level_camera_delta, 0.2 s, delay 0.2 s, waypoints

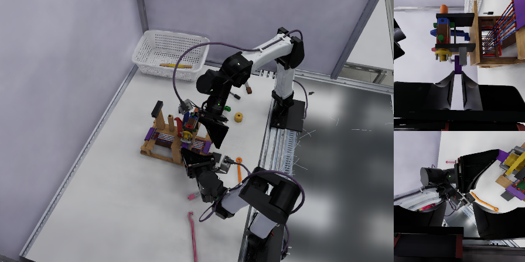R 54 822 532, -32 69 -65, -14 65 75, 64. L -46 907 540, -27 3 96, -1 100 -3, 15. Camera 1074, -1 82 57, 100 1 0

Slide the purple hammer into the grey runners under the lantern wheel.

R500500500500500500501 L501499504500501500485
